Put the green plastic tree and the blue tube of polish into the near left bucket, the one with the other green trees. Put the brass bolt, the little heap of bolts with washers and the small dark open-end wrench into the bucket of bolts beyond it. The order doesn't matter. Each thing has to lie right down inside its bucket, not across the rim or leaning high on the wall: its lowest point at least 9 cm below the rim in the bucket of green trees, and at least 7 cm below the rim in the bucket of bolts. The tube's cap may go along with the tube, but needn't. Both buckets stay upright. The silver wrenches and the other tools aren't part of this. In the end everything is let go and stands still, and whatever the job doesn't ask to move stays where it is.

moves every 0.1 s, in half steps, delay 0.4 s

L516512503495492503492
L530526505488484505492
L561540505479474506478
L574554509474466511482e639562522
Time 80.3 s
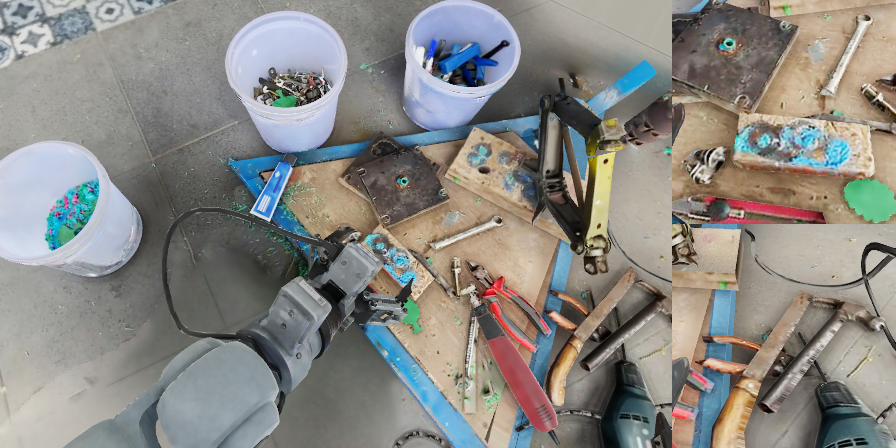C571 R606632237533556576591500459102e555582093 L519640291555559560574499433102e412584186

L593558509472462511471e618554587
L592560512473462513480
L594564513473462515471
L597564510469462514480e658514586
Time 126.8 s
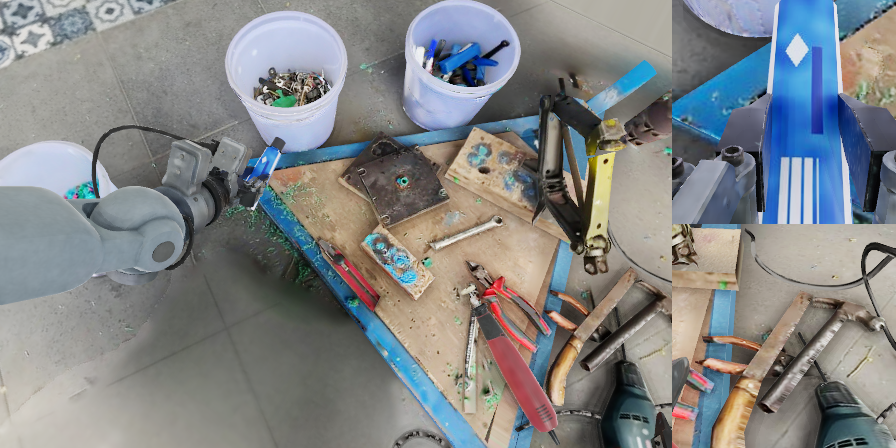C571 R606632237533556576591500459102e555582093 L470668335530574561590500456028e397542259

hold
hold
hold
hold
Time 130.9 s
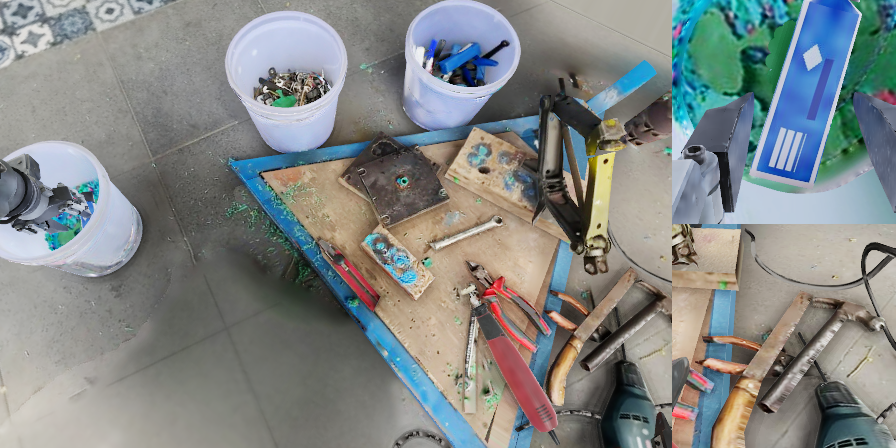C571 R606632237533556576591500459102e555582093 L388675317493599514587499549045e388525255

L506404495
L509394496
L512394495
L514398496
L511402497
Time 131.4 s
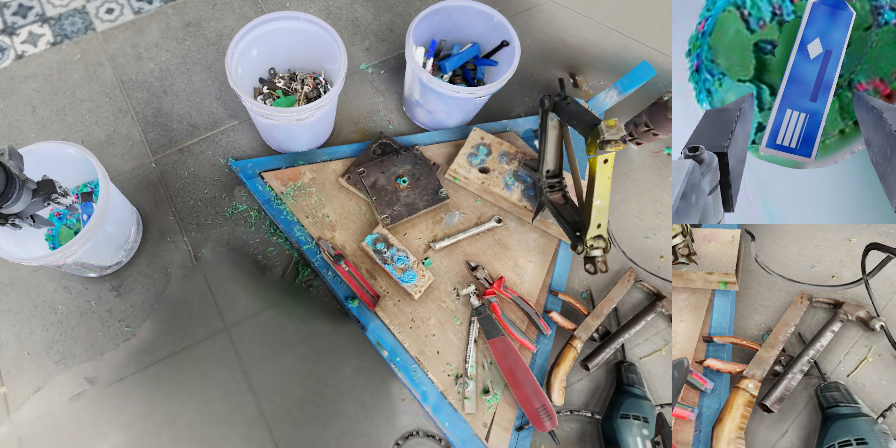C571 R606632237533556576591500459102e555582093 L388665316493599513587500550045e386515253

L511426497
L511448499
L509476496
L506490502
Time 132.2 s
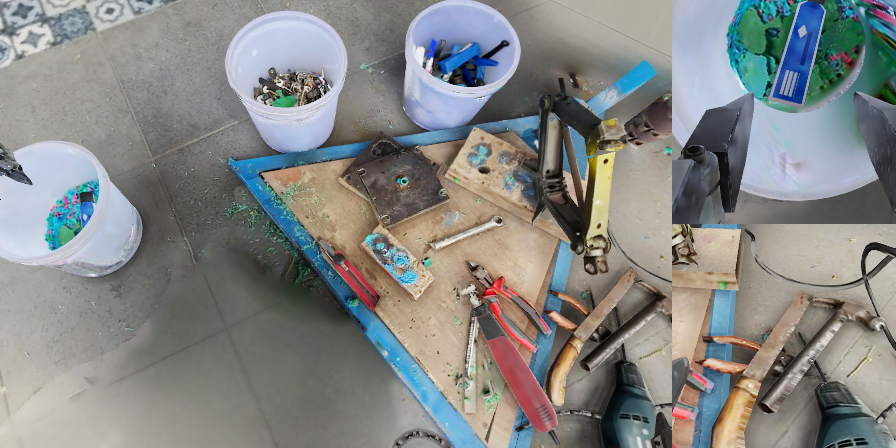C571 R606632237533556576591500459102e555582093 L389636315493599513587500549045e385490247

hold
hold
hold
hold
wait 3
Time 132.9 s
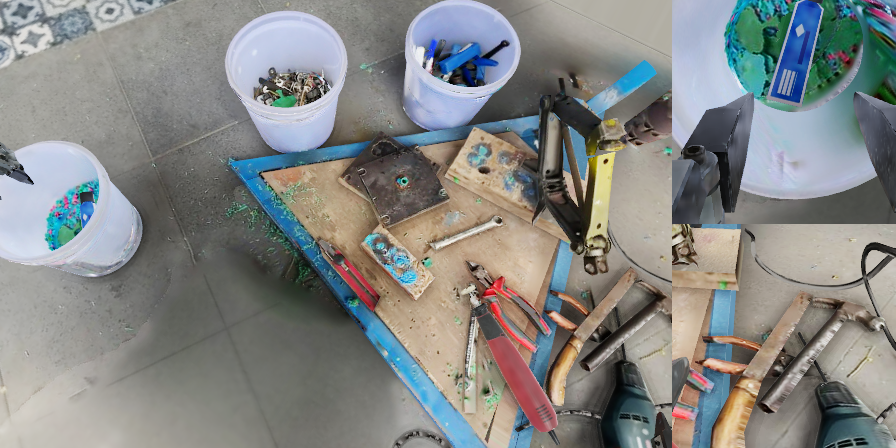C571 R606632237533556576591500459102e555582093 L389636315493599513587499549045e385490247

hold
hold
hold
hold
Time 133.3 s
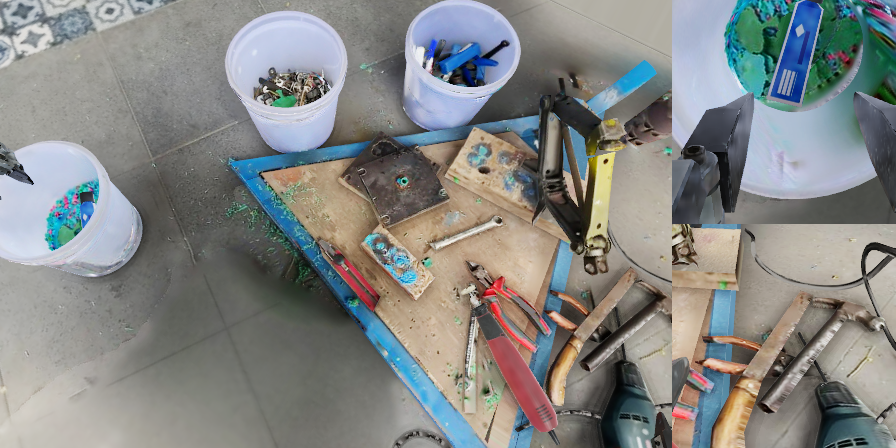C571 R606632237533556576591500459102e555582093 L389635315493599513587499549045e385490247

hold
hold
hold
hold
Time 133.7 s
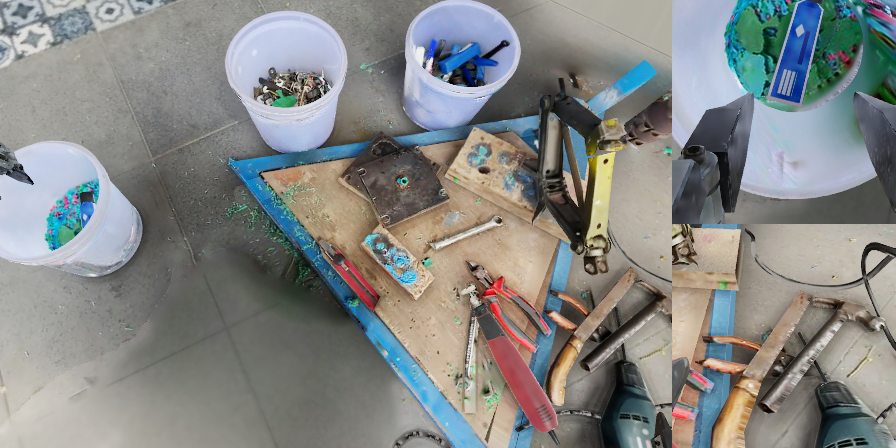C571 R606632237533556576591500459102e555582093 L389635315493599513587499549045e385490247

done
